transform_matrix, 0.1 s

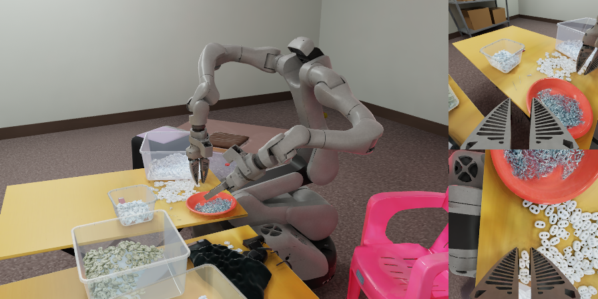R 461 -9 35, -2 -6 -100, 99 14 -3, 21. L 517 310 125, 52 -56 -65, -73 -68 0, 39. Camera 974 1683 822, -33 -88 -34, -94 35 0
right matrix: -0.144 0.989 -0.019 0.461 0.988 0.142 -0.063 -0.009 -0.060 -0.028 -0.998 0.035; gripper: 0.021
left matrix: 0.443 -0.732 0.518 0.517 -0.474 -0.682 -0.557 0.310 0.761 0.001 -0.649 0.125; gripper: 0.039

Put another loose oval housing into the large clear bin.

right matrix: -0.146 0.989 -0.019 0.462 0.987 0.145 -0.064 -0.011 -0.061 -0.029 -0.998 0.024; gripper: 0.022
left matrix: 0.443 -0.731 0.519 0.517 -0.474 -0.682 -0.557 0.310 0.761 0.001 -0.648 0.125; gripper: 0.040
